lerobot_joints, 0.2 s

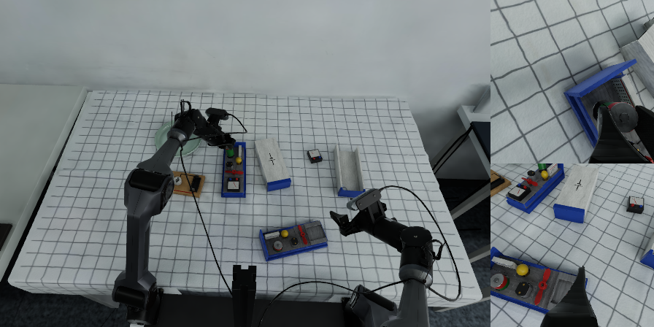R joints -28 52 -28 59 55 -88, 237 -246 165, 65 43 -63, 55 -83 -1, 70. L joints -11 127 -110 -28 57 22, 504 108 85, 24 -44 -86, -43 -85 31, 26. Camera -133 21 928, 55 2 -83, 5 -100 1
{"right_j1.pos": -27.6, "right_j2.pos": 52.2, "right_j3.pos": -27.8, "right_j4.pos": 58.6, "right_j5.pos": 55.4, "right_j6.pos": -88.4, "right_grip.pos": 70, "left_j1.pos": -10.9, "left_j2.pos": 127.2, "left_j3.pos": -109.6, "left_j4.pos": -28.1, "left_j5.pos": 57.0, "left_j6.pos": 21.9, "left_grip.pos": 26}

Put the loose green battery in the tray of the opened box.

{"right_j1.pos": -27.6, "right_j2.pos": 52.2, "right_j3.pos": -27.8, "right_j4.pos": 58.6, "right_j5.pos": 55.4, "right_j6.pos": -88.4, "right_grip.pos": 70, "left_j1.pos": -11.0, "left_j2.pos": 127.7, "left_j3.pos": -108.7, "left_j4.pos": -28.3, "left_j5.pos": 55.6, "left_j6.pos": 22.2, "left_grip.pos": 19}
